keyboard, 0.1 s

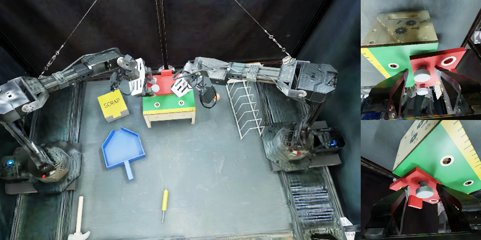R -15 821 529, -26 93 24, -65 2 -76, 50. L -118 826 522, 39 92 5, -8 -2 100, 49. Camera 983, -1 91 42, 100 2 0

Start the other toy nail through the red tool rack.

R> a1 r3 L> d1 r3
